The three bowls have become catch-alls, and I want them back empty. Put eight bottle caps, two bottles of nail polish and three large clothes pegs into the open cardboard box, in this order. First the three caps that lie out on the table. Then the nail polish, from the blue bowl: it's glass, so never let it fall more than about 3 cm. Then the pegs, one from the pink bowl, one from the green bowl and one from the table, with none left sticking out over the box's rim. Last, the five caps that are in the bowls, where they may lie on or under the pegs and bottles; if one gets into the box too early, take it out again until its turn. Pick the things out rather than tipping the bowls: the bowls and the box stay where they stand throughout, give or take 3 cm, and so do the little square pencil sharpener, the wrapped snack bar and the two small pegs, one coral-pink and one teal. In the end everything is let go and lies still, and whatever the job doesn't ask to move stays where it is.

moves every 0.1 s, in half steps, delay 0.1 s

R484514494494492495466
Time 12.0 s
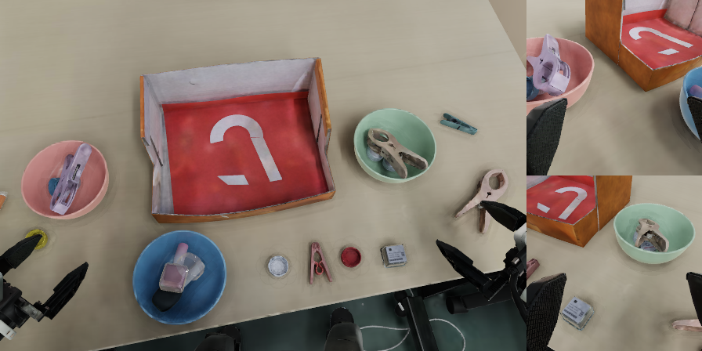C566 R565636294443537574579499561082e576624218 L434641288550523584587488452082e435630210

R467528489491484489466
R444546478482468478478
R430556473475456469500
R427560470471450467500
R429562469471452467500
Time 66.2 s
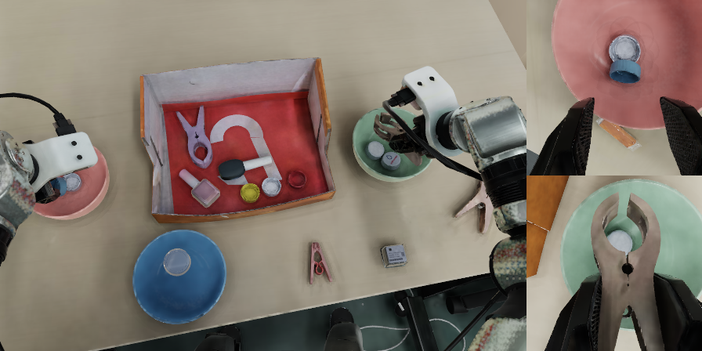C566 R553646330474589536588507546032e566598272 L421648315486594530540533415045e433595257

hold
hold
R500478500506500505490
R500456500513500509490
R486426501525504511490
R472414501531506511490
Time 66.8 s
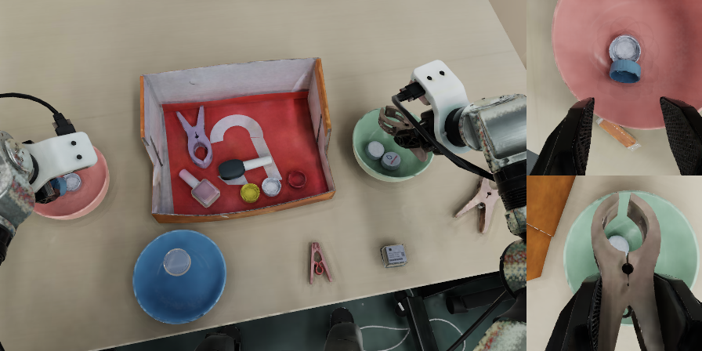C566 R554639330472585544589506545032e568599270 L421648315486594530540533415045e433595257

R430422497536510506490
R400436498540514502490
R364460494540516498490
R358468495543522494490
R360484496541524492490
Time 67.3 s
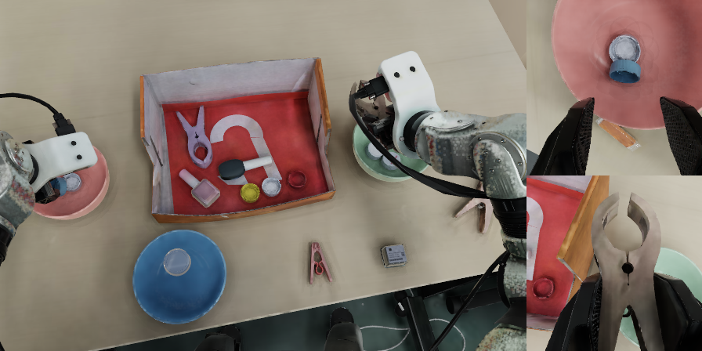C566 R532630331479570569593493535032e566606270 L421648315486594530540533415045e433595257

R371496499541528492490
R399534508537526490490
R424562520533526489490e418574498
R466586535527526487490e439566484
R488598541519524488490
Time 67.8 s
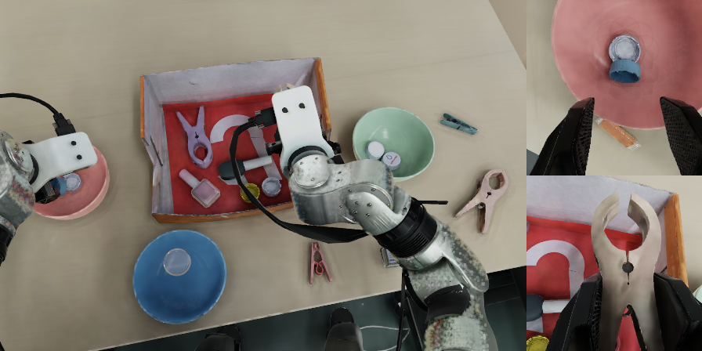C566 R510636332493554584597484518032e551620274 L421648315486594530540533415045e433595257

R508594539509518489490
R505586533501512492490
R504568524496506496490
R500560520
R497536514
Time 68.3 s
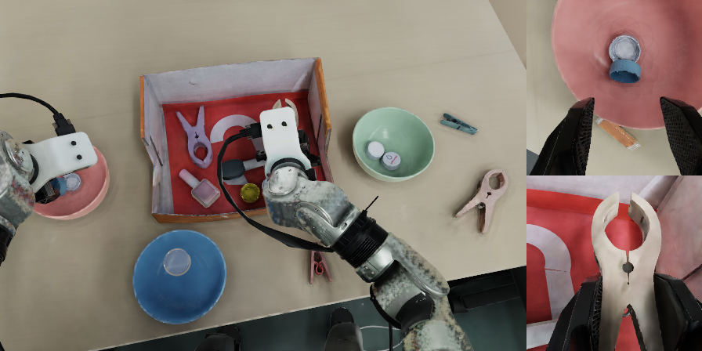C566 R511656339506553585597478506031e543627271 L421648315486594530540533415045e433595257

R493522509
R491508505
R490502501
R490496499504498498522
R488494499504496498522
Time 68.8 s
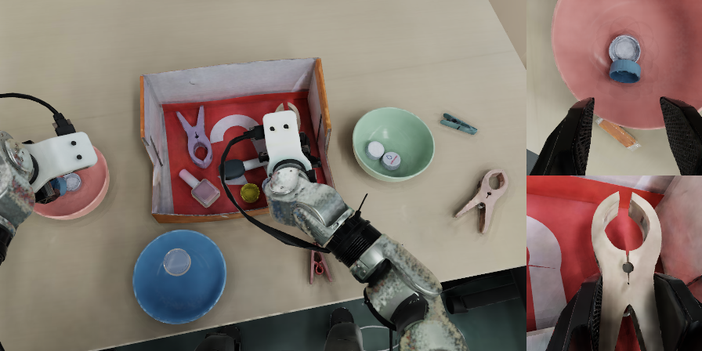C566 R512661341507553584597478505034e542627271 L421648315486594530540533415045e433595257

R488494499502496498517
R488496499
R490496497
R494500497
R496500498
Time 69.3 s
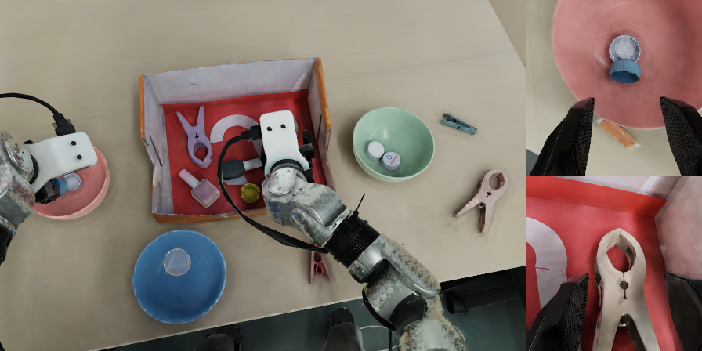C566 R511660341506552585597478506051e542627271 L421648315486594530540533415045e433595257

hold
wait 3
R500486484508500501500
R499472470514500499500
R496442439524508500505
R494418419528514503505
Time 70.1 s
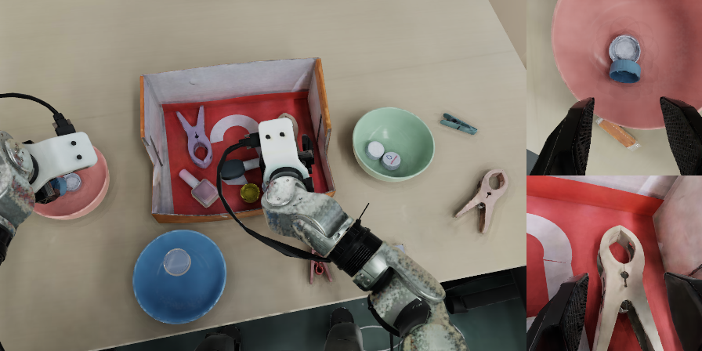C566 R511656336508546588597476504053e544630268 L421648315486594530540533415045e433595257

R514410405521520506500
R536414403513524509500
R577442415503530512500e521536448
R608462431499532514500e515546427
R634480447499538514500
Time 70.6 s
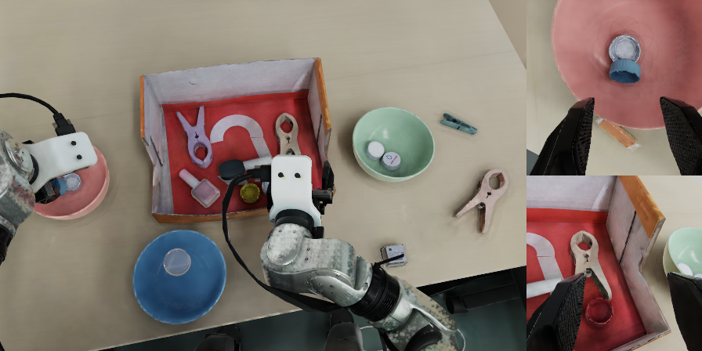C566 R521642317523539589597482483055e549637258 L421648315486594530540533415045e433595257

R643482458501538514500
R645490461499540514500
R641496458498538516500e534510439
R641498458498538516500
R643498458498536516500
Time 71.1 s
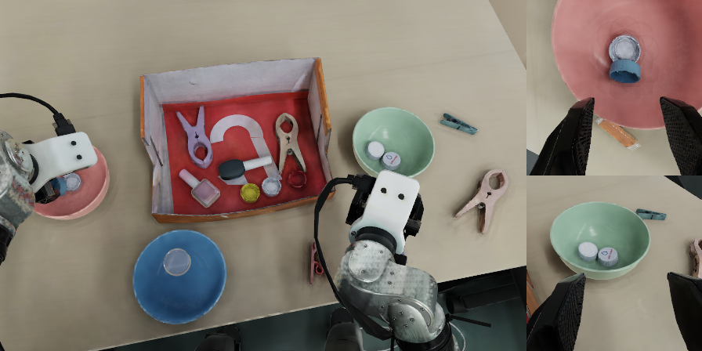C566 R550640309544543579589490456055e555641245 L421648315486594530540533415045e433595257

R638508464494534517500
R636520468490532521500
R610544485486528523500
R586564501481524524500e510494497
R553568511482516522500e497502514
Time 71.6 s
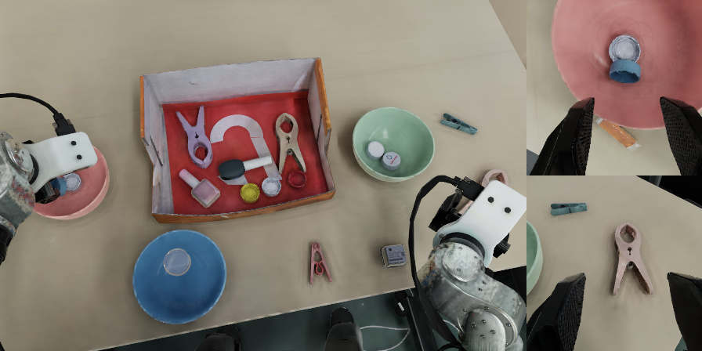C566 R579645303555555563576499435055e564638237 L421648315486594530540533415045e433595257

R537562512482512518500
R522544504485508511500
R514532499489506507500
R508518497494502503500
R504510496
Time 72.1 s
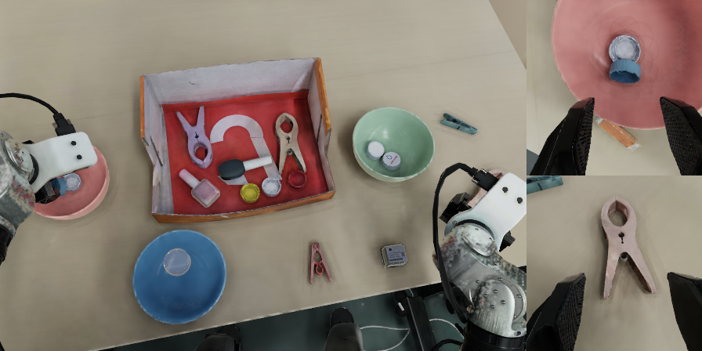C566 R583654305553565555572500431055e563639240 L421648315486594530540533415045e433595257

R502506496
R502504496
R502504496
R502504496
R502504496
R502502498
hold
